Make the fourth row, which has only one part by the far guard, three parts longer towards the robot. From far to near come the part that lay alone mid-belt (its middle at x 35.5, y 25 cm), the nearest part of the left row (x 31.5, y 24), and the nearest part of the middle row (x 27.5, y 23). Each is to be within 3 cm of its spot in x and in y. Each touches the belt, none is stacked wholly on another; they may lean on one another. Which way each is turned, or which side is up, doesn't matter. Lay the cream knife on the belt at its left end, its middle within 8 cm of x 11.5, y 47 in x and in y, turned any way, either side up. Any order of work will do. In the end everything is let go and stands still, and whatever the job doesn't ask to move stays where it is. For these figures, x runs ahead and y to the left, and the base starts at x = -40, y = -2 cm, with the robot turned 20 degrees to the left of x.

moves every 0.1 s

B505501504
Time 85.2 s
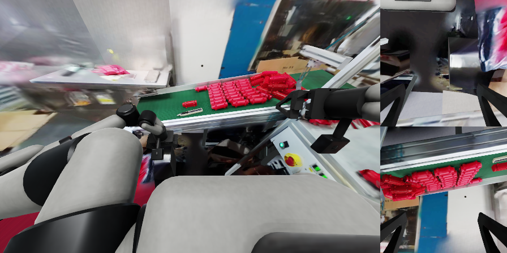C546 R575547318499561579400498500089e612564227 L468615322503600500400503497089e408558261

B510503508
B514504511
B517505512
B518506513
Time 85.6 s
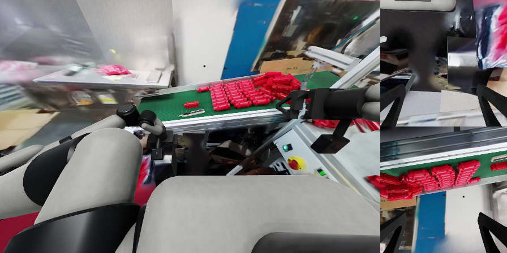C546 R576548318499561579400498500089e613565226 L468616322503600500400503497089e408558261

B519506513
B519506513
B519506513
B519506513
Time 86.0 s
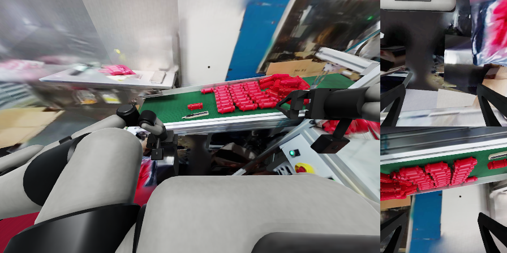C546 R577548318498561579400498499089e614565227 L469616322503600500400503496089e410559261

B519506513
B519506513
B519506513
B519506513
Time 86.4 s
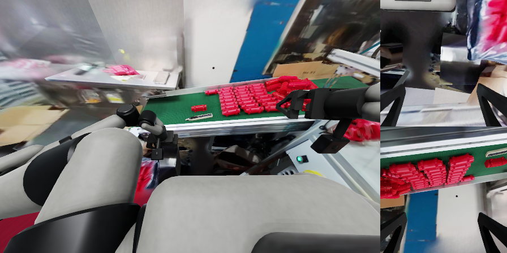C546 R578548316499561579400498500089e615565224 L470616320503600500400503496089e410559259

B518506513
B518506513
B518506513
B519506513
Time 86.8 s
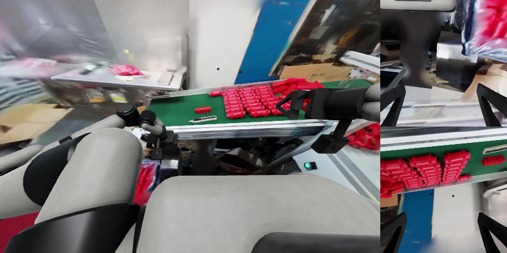C546 R575547320499561579400498500089e612564229 L467615324503600500400503496089e408557263

B519506513
B519506513
B519506512
B519506512
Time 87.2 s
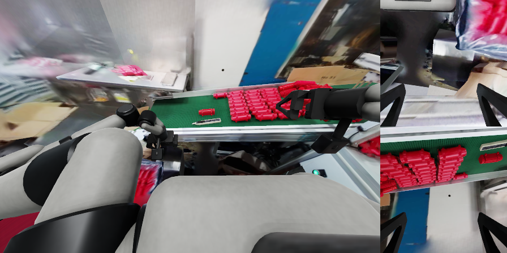C546 R578548315498561579400498499089e615565224 L470616319503600500400503496089e410558257

B519506513
B519506513
B519506513
B519506513
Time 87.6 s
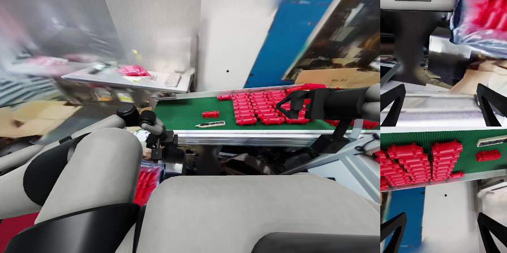C546 R576549319499561579400498500089e613565227 L469616323503600500400503497089e409559262

B519506513
B519506513
B514505509
B509503505
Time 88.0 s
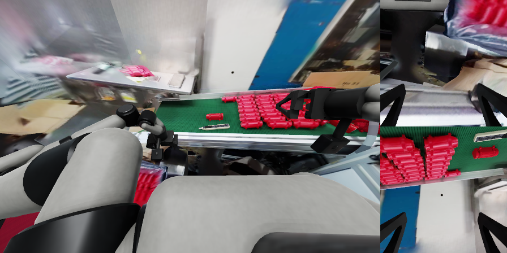C546 R579549317500561579400498501089e615566225 L471617322503600500400503498089e411560261

hold
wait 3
R500499501e500500500
R501498502500501502500e500500501
R503496504501502504500e500502502
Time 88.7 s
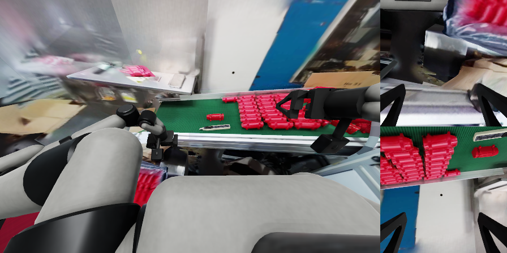C546 R579544317498561579400497499089e617561226 L472612321503600500400503496089e412555259

R506493508501503507500e501503504
R508490510502504509500e501503506
R511488513502506511500e501504506
R513487514502507513500e501505508
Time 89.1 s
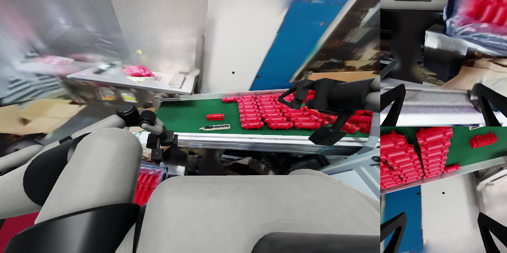C546 R582542322493560580402483504089e618562229 L472612321503600500400503496089e412555259

R515485516503507514500e501505509
R517484518503508515500e501506511
R518484520502508518500e501506513
R519483522502508519500e502506515
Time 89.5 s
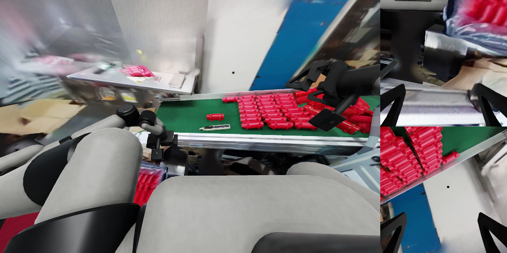C546 R587536329487557581409461513089e618565233 L472612321503600500400503496089e412555259

R521484523502509520500e501506516
R521485525501509521500e501506517
R521487526500508522500e501506519
R521488528499508523500e501505522
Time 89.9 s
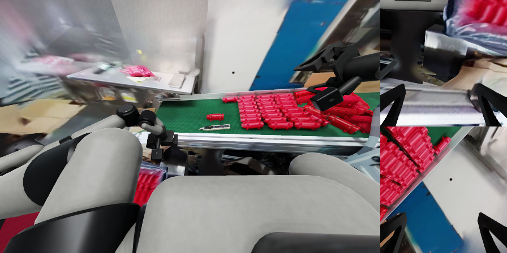C546 R594533339481553583424438522089e618567239 L472612321503600500400503496089e412555259

R519491530498508524500e500505523
R516493532497507524500e500504525
R512495533495506524500e499503527
R508497535494505524500e498501528
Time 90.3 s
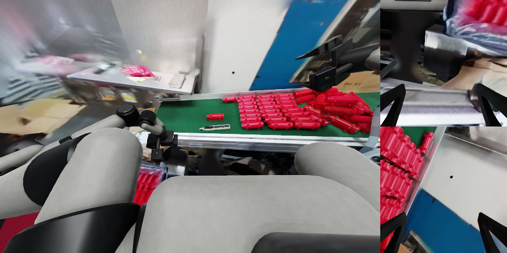C546 R599531354469550581456417534089e618569250 L472612321503600500400503496089e412555259

R502500536493504523500e497499529
R496503537491504522500e496498530
R489504538489503521500e495496532
R482506538488501520500e494494533
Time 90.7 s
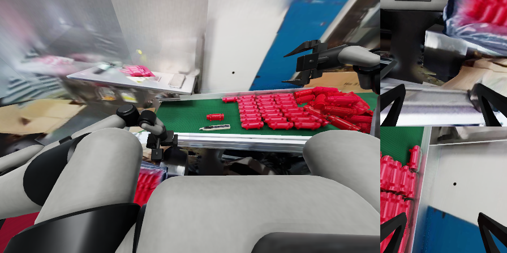C546 R596535369456550575485414549089e616568262 L472612321503600500400503496089e412555259

R474507536487500518500e493492533
R466509534486499516500e492490533
R459510531485498514500e491487533
R454511528483498511500e490485532
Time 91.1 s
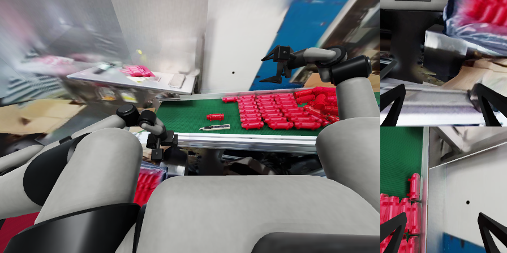C546 R581542382444555562503426568089e613564274 L472612321503600500400503496089e412555259

R449513523482497508500e488483532
R444513518483497506500e487481530
R442514512483497503500e486479528
R442516507483497500500e485478527
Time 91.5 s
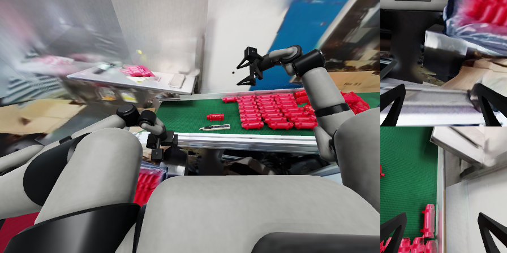C546 R558551389438565543504447585089e608557286 L472612321503600500400503496089e412555259

R443517501483497498500e484476525
R446519496483498495500e484475523
R451521491484499492500e483474521
R456521487486499490500e483474519
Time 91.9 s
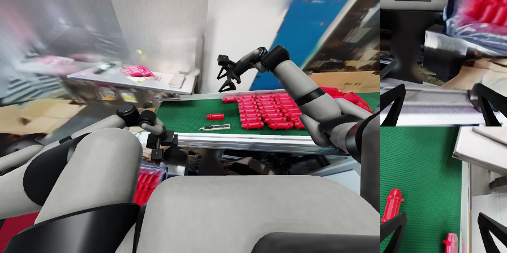C546 R537561386443578525499469595089e601548294 L472612321503600500400503496089e412555259

R462522484487500488500e483474516
R470523482488501487500e483474514
R477522481489502485500e483474512
R485521482491503484500e483474510
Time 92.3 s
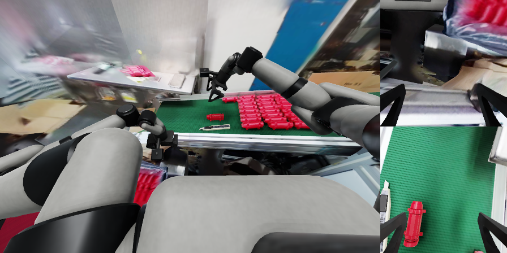C546 R525573378460591511497487599089e595538299 L472612321503600500400503496089e412555259

R491520483493503484500e484475508
R497518483494503484500e485476506
R504517485496505483500e486478505
R508514487497505484500e486479503
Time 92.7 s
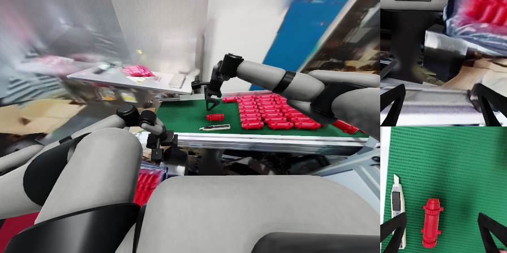C546 R525582370482598504500496600089e589530302 L472612321503600500400503496089e412555259

R510511488498504485500e487480502
R513509490499505486500e488482501
R514507492500505486500e489484501
R514504494501504488500e490486500
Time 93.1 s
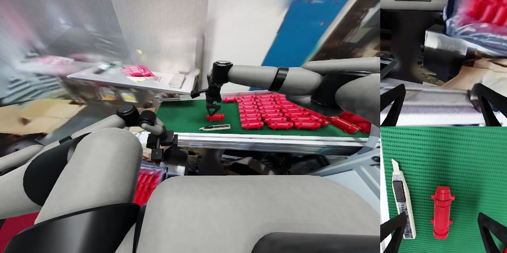C546 R530587366500600504506496600089e585524302 L472612321503600500400503496089e412555259

R513502495501504490500e492487500
R513501496501504491500e493489500
R511501498501503493500e494492500
R508500499501502495500e496494500
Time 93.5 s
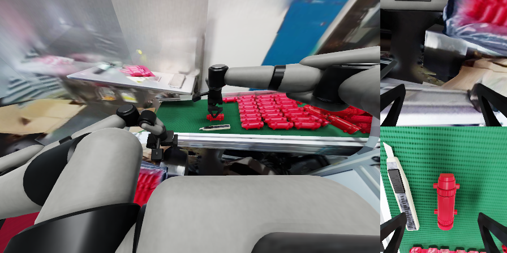C546 R535588364513599504510494599089e583520302 L472612321503600500400503496089e412555259

R505499500500501497500e497496500
R502499500e498498500
hold
hold
hold
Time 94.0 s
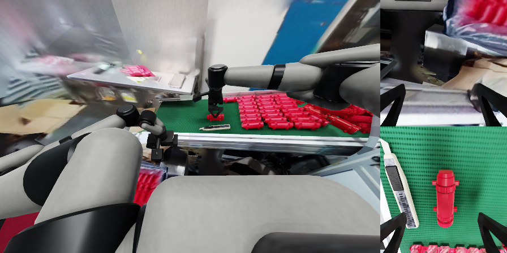C546 R536588365515599505510494599089e582519302 L472612321503600500400503496089e412555259

hold
hold
hold
R501513503500500499460
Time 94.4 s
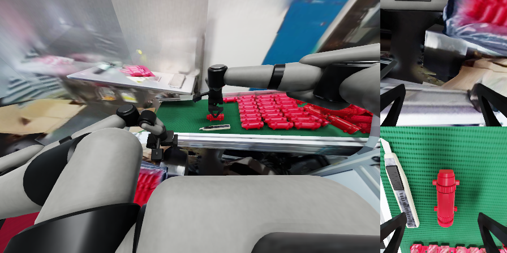C546 R536588364515599504510494599089e582519302 L472612321503600500400503496089e412555259

R500527506500500500460
R501529504500500500473
R501525501500500500494
R501515502
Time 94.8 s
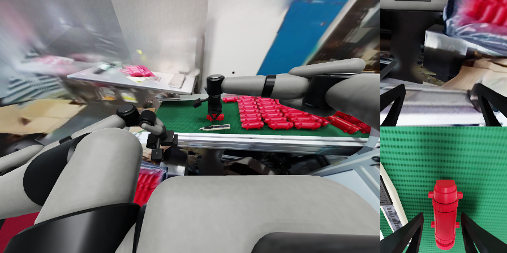C546 R537597365516599503511495599047e581525303 L472612321503600500400503496089e412555259

R501511503
R501509502
R501508501
R500504502501499500467
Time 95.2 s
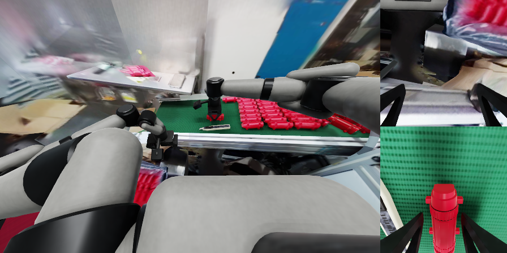C546 R537600366516599504511495599041e581527304 L472612321503600500400503496089e412555259

R500502502501499500467
R500501502501500500480
R500501501501500500486
R500501501501500500486
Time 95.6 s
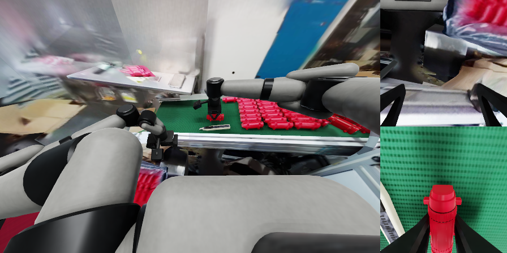C546 R537600366516599504511494599029e581526304 L472612321503600500400503496089e412555259

R500501501501500501486
R497482499
R494464499
R495469499e495475497
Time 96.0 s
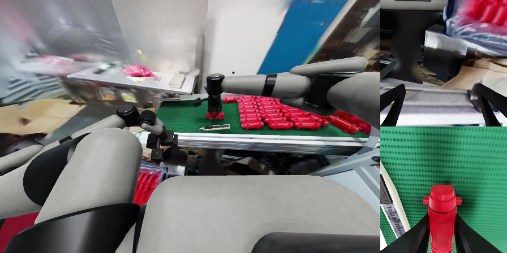C546 R536594366516599505510494599028e581523303 L472612321503600500400503496089e412555259

R497483500e496485498
R499496500
R502501499
hold
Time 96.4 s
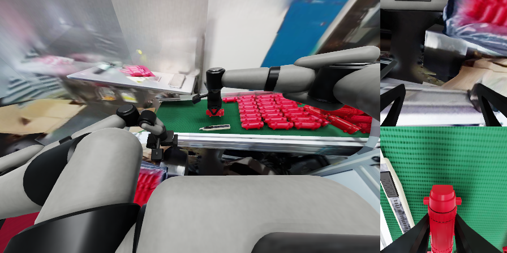C546 R535591366515599505511493599028e580520303 L472612321503600500400503496089e412555259

hold
R509498510
R517496520
R523494526500502500490
R523492527
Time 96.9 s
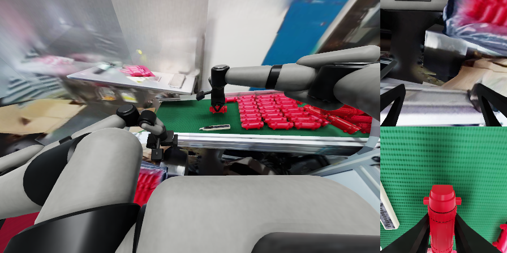C546 R542590374516599506511492599028e580520303 L472612321503600500400503496089e412555259

R523494526499502500490
R522495525
R519495525499501501490
R519494526e487497505
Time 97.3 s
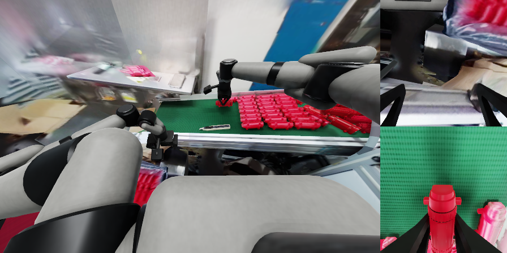C546 R552588385516599505514493599028e578520304 L472612321503600500400503496089e412555259

R511497515e488495503
R510502515500501500490
R512506521
R513507519
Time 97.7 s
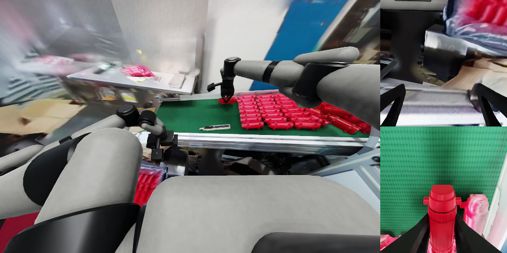C546 R558589393517598505515493599028e574521306 L472612321503600500400503496089e412555259

R508514508
R500516503
R496513501
R498507501
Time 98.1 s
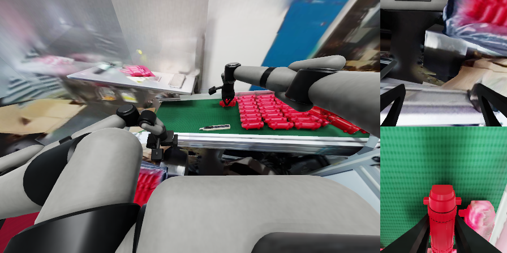C546 R560594393517599504515494599028e573524307 L472612321503600500400503496089e412555259

R500501502501501501514
R500500502501501501511
R499500501500500500509
hold
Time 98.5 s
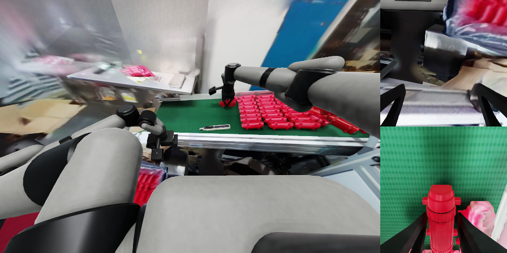C546 R560595394517599504515493599038e573525307 L472612321503600500400503496089e412555259

hold
R498499500
R497490499
R496481499
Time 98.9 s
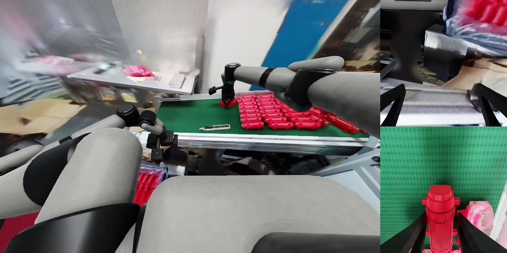C546 R560594394516599504515493599038e572524307 L472612321503600500400503496089e412555259

R496475498
R495472499
R498482498e497486497
R500493498e497491498
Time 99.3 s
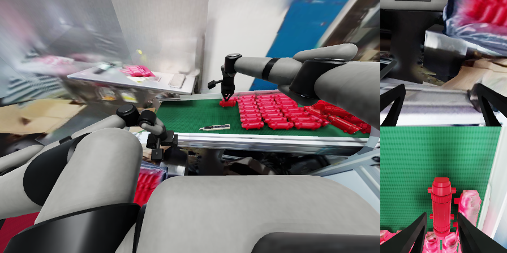C546 R557585394515599504515493599038e572520306 L472612321503600500400503496089e412555259

R503499499
R502499501
hold
hold
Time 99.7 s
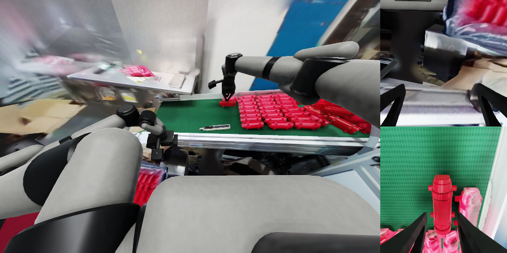C546 R558585393516599504516494599038e571519306 L472612321503600500400503496089e412555259

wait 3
R501498500e503499499
R505494499502499499500e508495496
R510490496503497498500e516490492
R516485492504497498500e523485487
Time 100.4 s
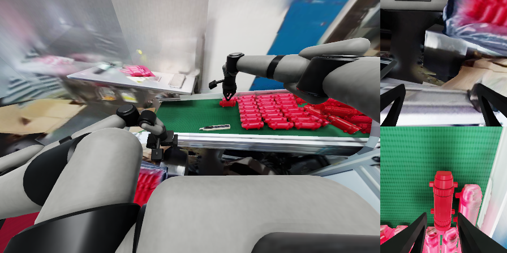C546 R559584392517598507511491599038e575517304 L472612321503600500400503496089e412555259

R521483486505497497500e528482483
R525484479504497496500e531479477
R526488470502497497500e532478473
R528491462501498498500e533477468
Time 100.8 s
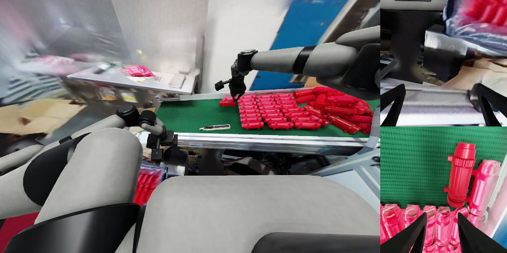C546 R566580385520597512505487599038e585510297 L472612321503600500400503496089e412555259

R528495454500498499500e533477464
R525499449499499500500e530479461
R521502445498501501500e527481460
R516504445497501502500e523484461
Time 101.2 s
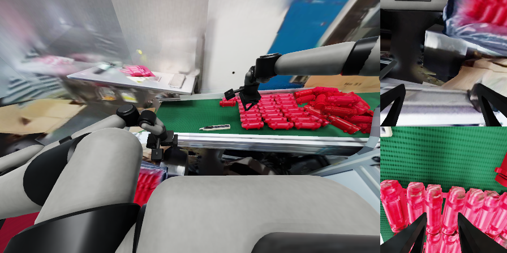C546 R575581361520598509503490599038e598501281 L472612321503600500400503496089e412555259

R511504448497501503500e519487464
R507504455498502503500e515490468
R504502465498502503500e511493476
R501500479e506496485
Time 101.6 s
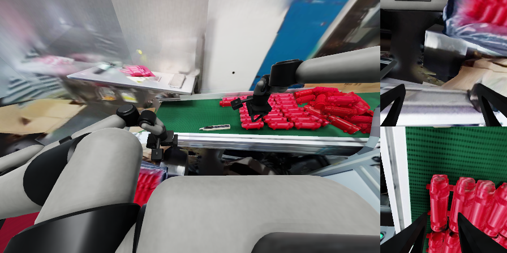C546 R577584346516599505504494600038e603498271 L472612321503600500400503496089e412555259

R501499492e503498493
R500499498
hold
hold
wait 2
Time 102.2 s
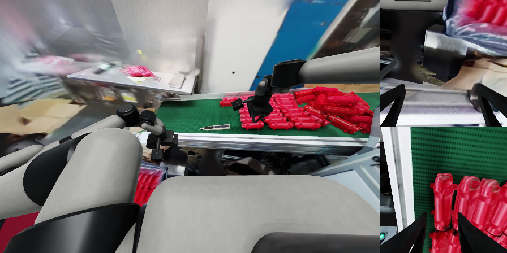C546 R578583344516599505504494600038e604498269 L472612321503600500400503496089e412555259

R502511498500503500500
R503523497500504500500
R502526496
R501523497
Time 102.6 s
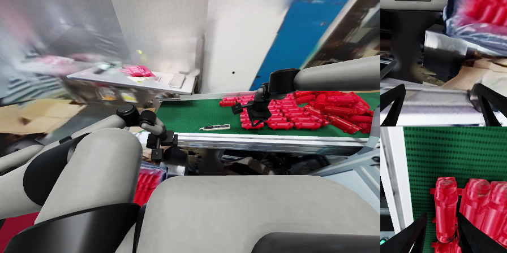C546 R579590343516599505508494599038e604500271 L472612321503600500400503496089e412555259

R501516501
R502514501
R502511501
R502509500
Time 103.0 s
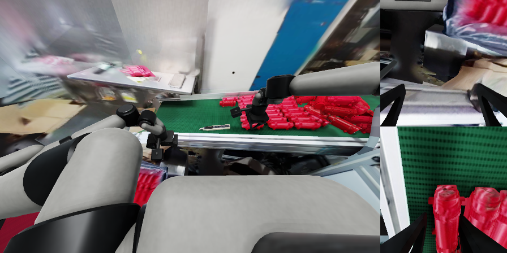C546 R579594343516599505508494599038e605502273 L472612321503600500400503496089e412555259

R500505500500500500475
R501503501500500500475
R501502501500500500487
R501502500500500500489
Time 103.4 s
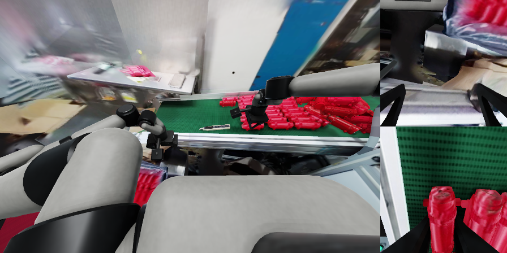C546 R579595343515599505508494599026e605502272 L472612321503600500400503496089e412555259

R501501500500500500489
R501501501500500500489
R497479499
R493456498
R494462499
R496481502
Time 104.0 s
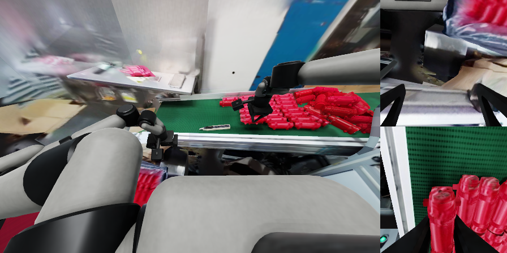C546 R578584344516598507508492599025e604498269 L472612321503600500400503496089e412555259

R499499497
R500502495
R499500497
R499500498
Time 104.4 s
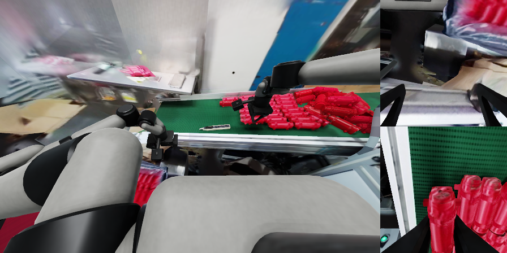C546 R578584344516599506508493599025e604498269 L472612321503600500400503496089e412555259

hold
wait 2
R489501503
R478502506
R467505513
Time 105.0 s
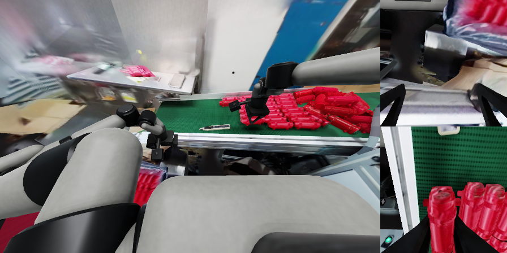C546 R573585343516599503509495599025e602499273 L472612321503600500400503496089e412555259

R464503521
R469503522
R475502526
R478501532501501500490
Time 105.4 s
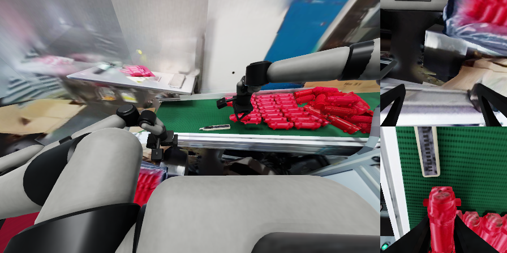C546 R563586350516599504508495600025e597501282 L472612321503600500400503496089e412555259

R479501534
R483500535501501500490
R487500536
R491498538501501500490
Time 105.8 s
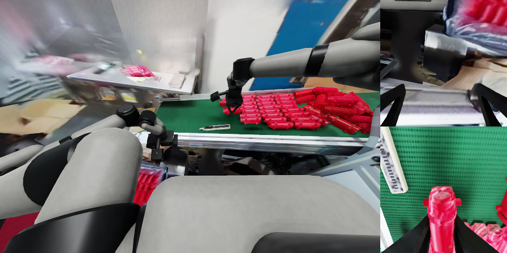C546 R558586364516599504512494599025e589505292 L472612321503600500400503496089e412555259

R490499537501501500490
R489499538
R490499537501500501490
R493511531
